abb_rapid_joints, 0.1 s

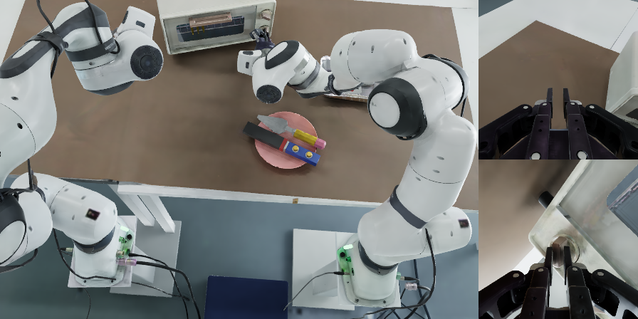R joints 8 29 28 -111 -128 136 2, 668 -45 73, 92 4 -39, 26 68 69, 14. L joints -20 -35 -4 -152 64 135 -97, 479 367 258, 67 47 -58, 57 -82 1, 15. Camera -223 -1 1111, 38 1 -92, 7 -100 2
T_ROB_R: MoveAbsJ [8.0,28.7,27.7,-111.3,-127.6,136.3,2.4], vmax, fine, tool0;
T_ROB_R: g_MoveTo 14.0;
T_ROB_L: MoveAbsJ [-20.3,-35.0,-3.9,-151.6,64.2,135.4,-97.2], vmax, fine, tool0;
T_ROB_L: g_MoveTo 15.5;

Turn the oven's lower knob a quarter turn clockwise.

T_ROB_R: MoveAbsJ [6.9,29.3,29.5,-111.7,-127.1,133.7,15.7], vmax, fine, tool0;
T_ROB_R: g_MoveTo 0.0;
T_ROB_L: g_MoveTo 15.8;
